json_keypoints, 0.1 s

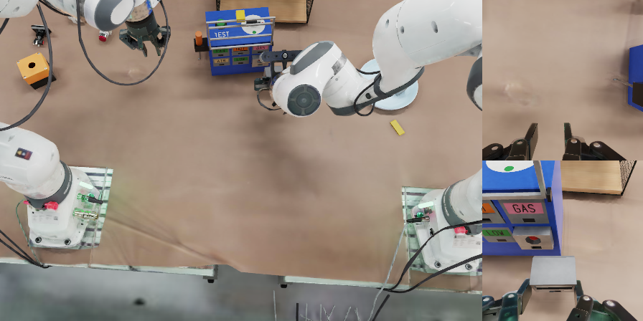R 356 -42 76, 62 12 -77, 15 -99 -3, 50. L 390 309 142, 0 0 -100, 15 -99 0, 29. Camera -250 19 1061, 34 2 -94, 6 -100 0
{"right": {"points": [281.7, -56.0, 168.9, 351.0, -7.1, 77.1, 361.7, -76.6, 75.1]}, "left": {"points": [389.7, 308.5, 262.1, 393.7, 284.3, 142.1, 386.2, 333.1, 142.1]}}

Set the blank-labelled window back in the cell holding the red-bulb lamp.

{"right": {"points": [293.4, -20.6, 173.8, 367.5, 5.6, 81.8, 371.9, -24.8, 81.8]}, "left": {"points": [389.4, 308.5, 262.1, 393.7, 284.2, 142.1, 386.1, 333.2, 142.1]}}
